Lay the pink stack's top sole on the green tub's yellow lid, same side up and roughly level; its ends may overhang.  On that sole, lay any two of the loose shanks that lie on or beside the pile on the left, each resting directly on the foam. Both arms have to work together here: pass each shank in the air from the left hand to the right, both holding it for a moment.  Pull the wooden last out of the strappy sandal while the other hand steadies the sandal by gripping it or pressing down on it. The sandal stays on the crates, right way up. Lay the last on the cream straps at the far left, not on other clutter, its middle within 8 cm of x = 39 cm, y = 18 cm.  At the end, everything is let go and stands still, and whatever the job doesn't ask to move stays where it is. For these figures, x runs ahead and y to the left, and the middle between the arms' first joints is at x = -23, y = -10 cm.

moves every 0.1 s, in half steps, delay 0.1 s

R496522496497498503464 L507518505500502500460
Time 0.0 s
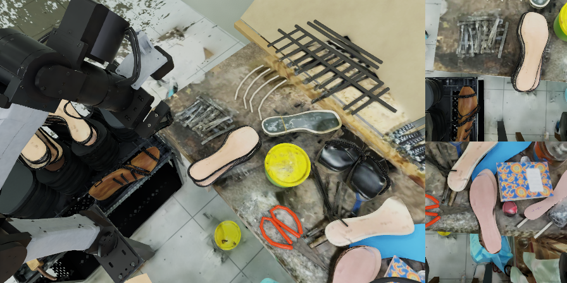C565 R573616223534588534573498432098 L472615321533588534571500430098

R492542491494496503464 L512536511500506500460
R481586482490492507481 L526572520499512501460
R474608477487488504500 L538590528503516500461
R470630473486486502500 L552610537506522497471
R475640472484484501500 L563618546509526495489
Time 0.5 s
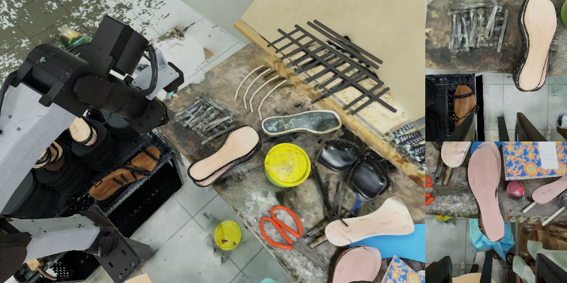C565 R567632219525593528575500434063 L474631323531591528569499427026

R482646473484482501500 L568622555510528493500
R487648477484482501500 L574626562510530493500
R505642493490486495500 L576628561510530493500
R519634507496488493500 L577628560512530492500
R534600520502492487500 L568622549513524491500
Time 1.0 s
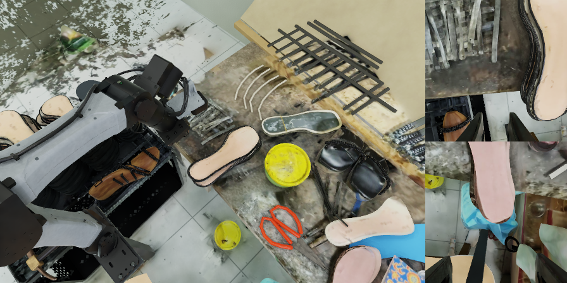C565 R559666212514598517581499441063 L483661330532593520557499418021

R541574528505494488500 L559616541512518489500
R537534526506496486500 L545586532512512489500
R527512519505498488500 L538560528512508489500
R515500511503498492500 L530524521512504489500
R507500505 L523504514508504491500
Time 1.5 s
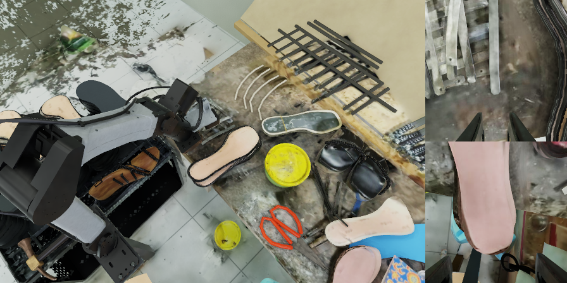C565 R564678215518597518581496442063 L489684335534592520550500414021

R500502500 L517498507505504493500
R497504500 L511498501
R496504498 L509502498
R496504498 L506502495
R496504498 L506504495
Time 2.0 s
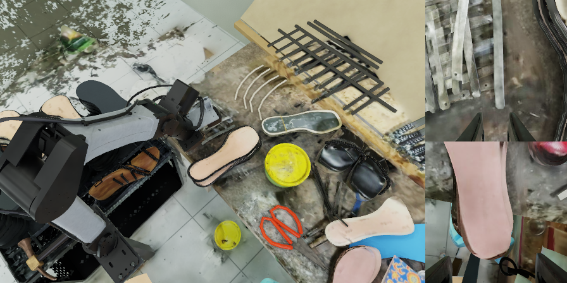C565 R565678215519596519581495442063 L491683337537590523550502413021

R496504498 L505504493
R496504498 L505504493
R496504498 L505504493
R496504498 L505504493
R497502500 L505504493
L505504493
L503504495
L502502496
hold
